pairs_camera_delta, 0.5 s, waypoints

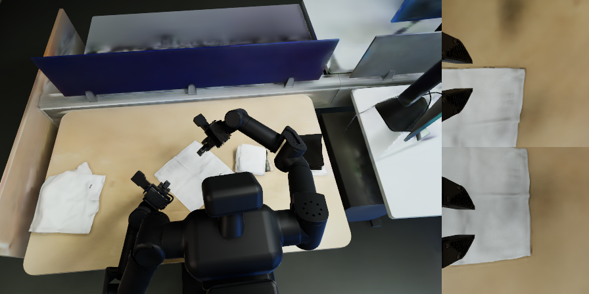R -86 19 1293, -36 36 86, 68 -53 51, 37. L -271 192 1204, -11 -1 99, 66 -75 7, 36. Camera 1289, -1 -46 -89

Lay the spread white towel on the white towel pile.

R: position x=+47 y=+11 z=+92 rotation rx=+8.6 ry=+7.9 rz=-2.8 grip=+7 | L: position x=+27 y=+25 z=+88 rotation rx=-14.0 ry=-6.6 rz=+6.0 grip=+8
